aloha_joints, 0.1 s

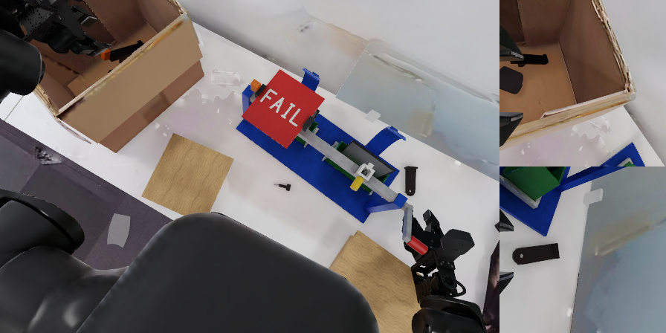R joints 9 -52 36 -80 -51 -11 1, 419 -362 85, 81 24 -54, 25 -97 -5, 42. L joints 31 58 37 -133 -4 74 -66, 360 490 370, 46 -5 -89, -53 -82 -23, 53. Camera 159 20 966, 17 9 -98, 47 -88 0
[0.538, 1.009, 0.647, -2.326, -0.075, 1.288, -1.156, 0.49, 0.160, -0.907, 0.625, -1.388, -0.891, -0.194, 0.016, 0.39]

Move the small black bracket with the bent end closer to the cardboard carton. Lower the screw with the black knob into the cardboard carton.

[0.553, 0.993, 0.634, -2.377, -0.068, 1.285, -1.159, 0.50, 0.074, -0.863, 0.635, -1.308, -0.838, -0.116, 0.074, 0.46]
